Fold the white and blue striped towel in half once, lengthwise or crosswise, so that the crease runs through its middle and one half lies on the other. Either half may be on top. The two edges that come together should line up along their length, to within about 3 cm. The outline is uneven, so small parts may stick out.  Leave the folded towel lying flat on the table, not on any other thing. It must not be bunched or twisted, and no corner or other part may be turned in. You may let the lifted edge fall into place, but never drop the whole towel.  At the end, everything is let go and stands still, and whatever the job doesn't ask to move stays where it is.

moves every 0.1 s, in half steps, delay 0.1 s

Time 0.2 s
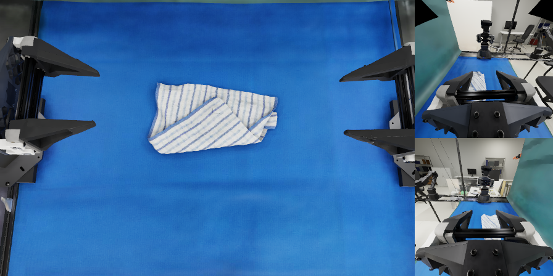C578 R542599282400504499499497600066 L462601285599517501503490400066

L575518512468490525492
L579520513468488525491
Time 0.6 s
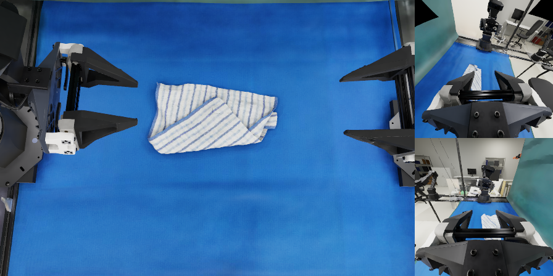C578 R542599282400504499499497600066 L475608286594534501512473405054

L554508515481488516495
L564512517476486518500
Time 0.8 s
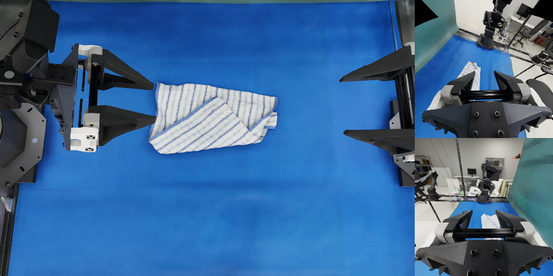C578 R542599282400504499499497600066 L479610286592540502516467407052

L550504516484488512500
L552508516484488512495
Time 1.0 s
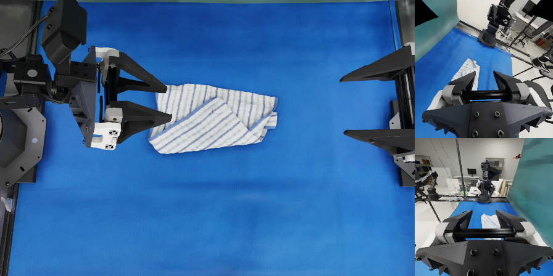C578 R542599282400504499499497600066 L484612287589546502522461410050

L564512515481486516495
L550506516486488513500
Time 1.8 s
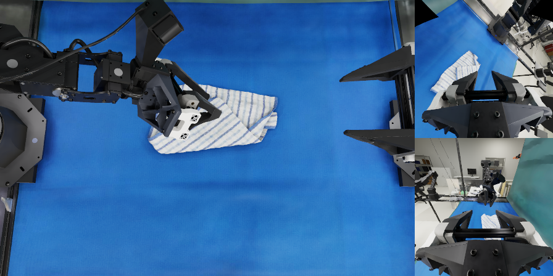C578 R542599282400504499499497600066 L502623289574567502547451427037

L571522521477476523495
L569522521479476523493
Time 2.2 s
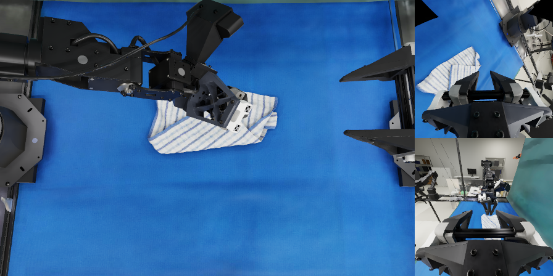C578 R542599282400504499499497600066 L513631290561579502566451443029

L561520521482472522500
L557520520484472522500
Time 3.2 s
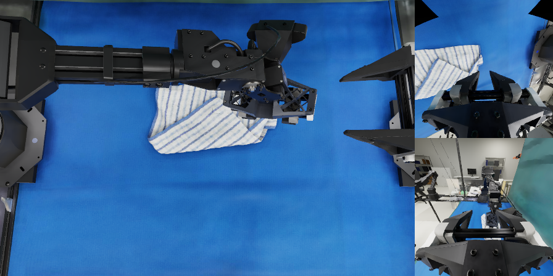C578 R542599282400504499499497600066 L530650292528596499594473481028

L517478515497488503500
L514478516498488501500
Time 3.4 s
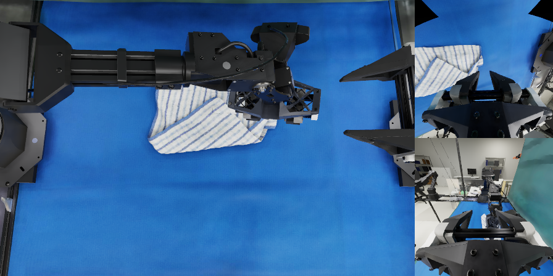C578 R542599282400504499499497600066 L531652292524597499596476485028

L515480514498488501500
L515476514499488502500
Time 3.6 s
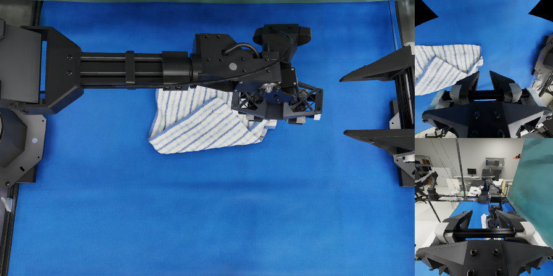C578 R542599282400504499499497600066 L532653292522598498597478488028

L512476516499488502500
L512474516499490502500
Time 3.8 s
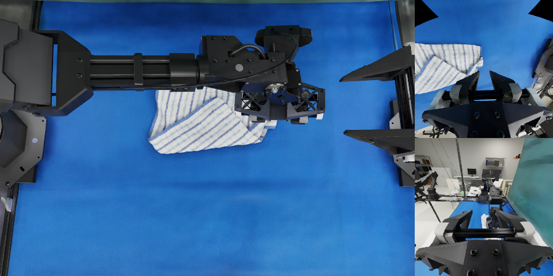C578 R542599282400504499499497600066 L532655292519598498598481491028

L511470513499494498500
L508464515500496494500
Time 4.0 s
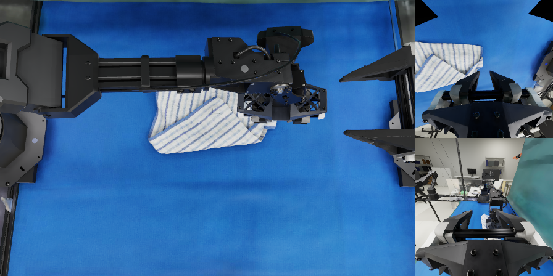C578 R542599282400504499499497600066 L533656292517599498598483492028

L508460515502496492500
L508460515502496492500
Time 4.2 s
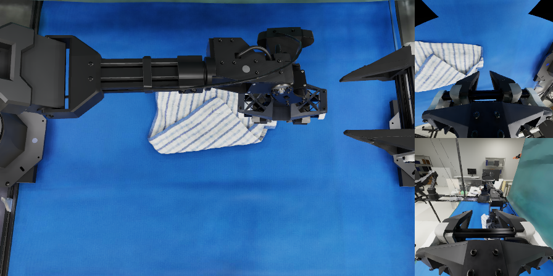C578 R542599282400504499499497600066 L533656292517599498598483493028

L508460515502498492500
L507460514502498492500
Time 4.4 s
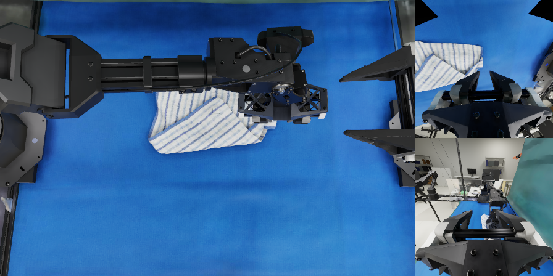C578 R542599282400504499499497600066 L533656293517599498598483493028

L507460514502498492500
L507460514502498492500
L507462514502498492500
L507460514502498492500
L507462514502498492500
L505462514502498494500
L505462514502498494500
L507460514502498492500
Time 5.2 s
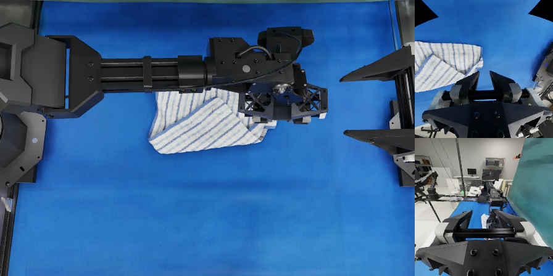C578 R542599282400504499499497600066 L533656293517599498598483493028

L507462514502498492500
L507462514502498492500
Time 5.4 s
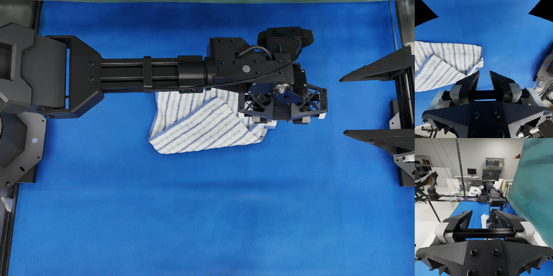C578 R542599282400504499499497600066 L533656293517599498598483493028

L507460514502498492500
L507460514502498492500
L505464512502498494500
L506464510500498494500
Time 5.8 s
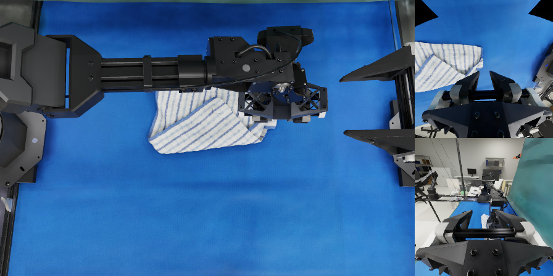C578 R542599282400504499499497600066 L533656293517599498598483493028

L506462508500498492500
L506466510502498492500
L506464510502498494500
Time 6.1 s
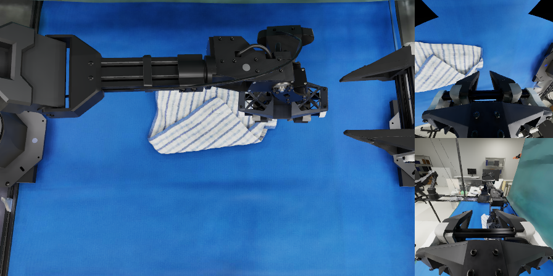C578 R542599282400504499499497600066 L533655293518598498598482493028

L504466509
L504464509502498494500
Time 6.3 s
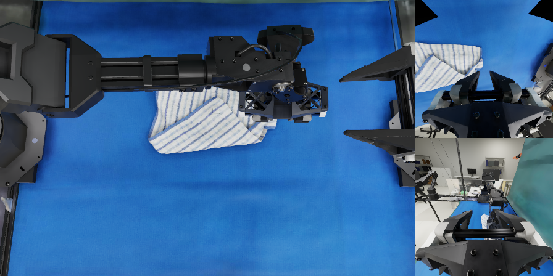C578 R542599282400504499499497600066 L533655293517599498598483493028

L504466507502498494500
L506466508502498494500
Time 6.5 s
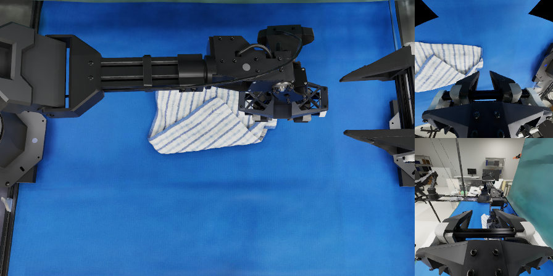C578 R542599282400504499499497600066 L533655293517598498598483494028

L503470511
L500474515501496496500
L498476514
L496480515501496498500
L494486515500496500500
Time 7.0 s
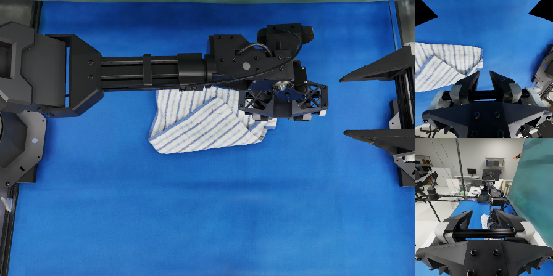C578 R542599282400504499499497600066 L533655294517599499598483494028

L496482515
L494488515502494501500
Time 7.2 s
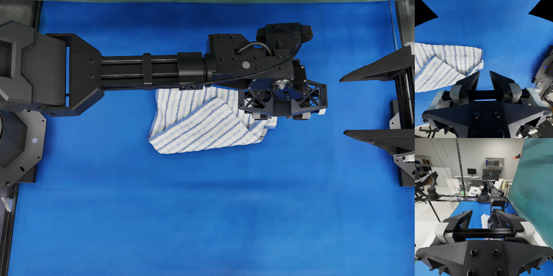C578 R542599282400504499499497600066 L533656295517599499598483495028

L494492513501494502500
L495494509
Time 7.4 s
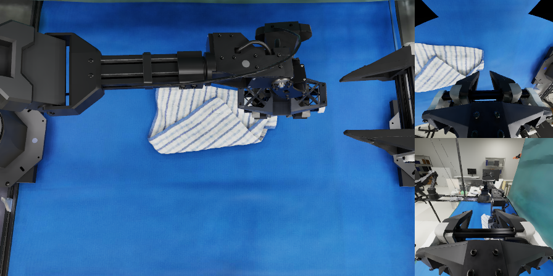C578 R542599282400504499499497600066 L532656295516599499599484496028

L497496510
L501494511502496501500
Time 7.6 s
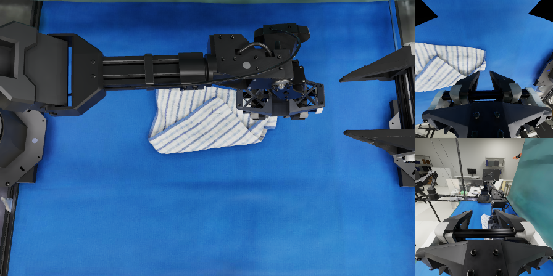C578 R542599282400504499499497600066 L532657295514599499599486497028

L501492511
L502492509
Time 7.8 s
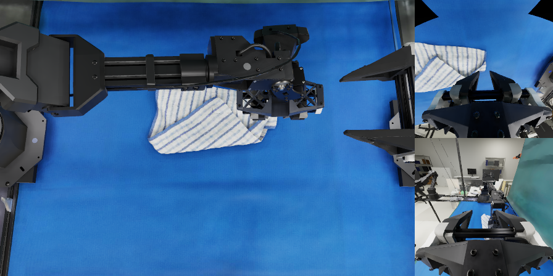C578 R542599282400504499499497600066 L531659295512599499599488497028

L504490507
L504492507
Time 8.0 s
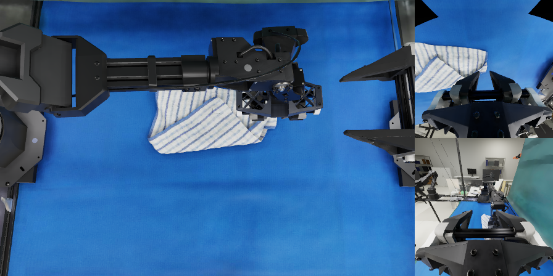C578 R542599282400504499499497600066 L531660295512599499599487497028

L504496507
L502500507
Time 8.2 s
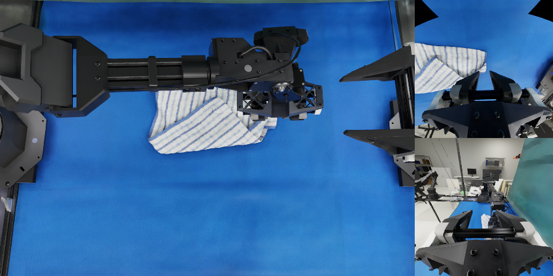C578 R542599282400504499499497600066 L532660295513599499599487498028

L500500508
L500500506
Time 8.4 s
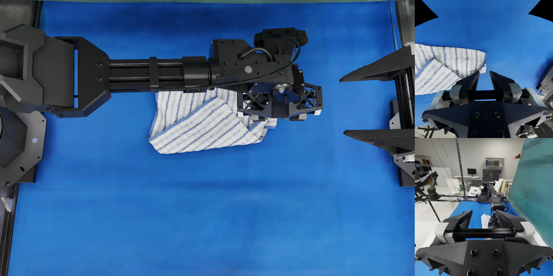C578 R542599282400504499499497600066 L532662295513599499599487498028

L498502508
L500500506
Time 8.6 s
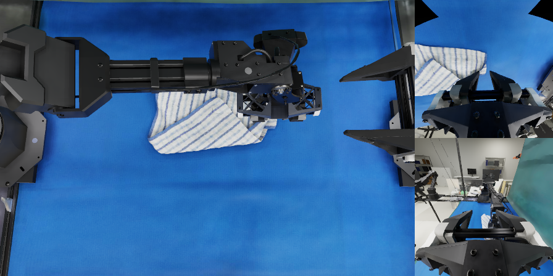C578 R542599282400504499499497600066 L532663295513599500599487498028

L498502506
L498504508
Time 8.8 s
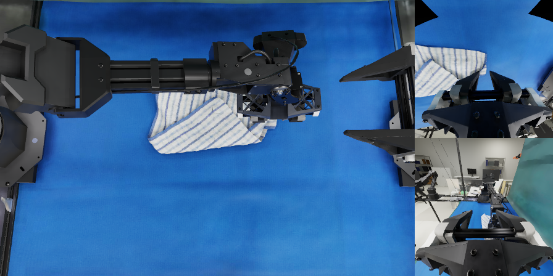C578 R542599282400504499499497600066 L532663295514599500599486498028

L498506508
L496510507
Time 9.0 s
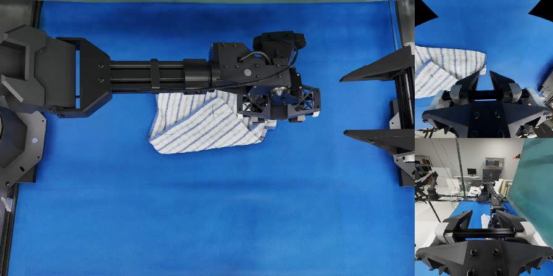C578 R542599282400504499499497600066 L533664295515599500599485498028

L496512507
L494514507
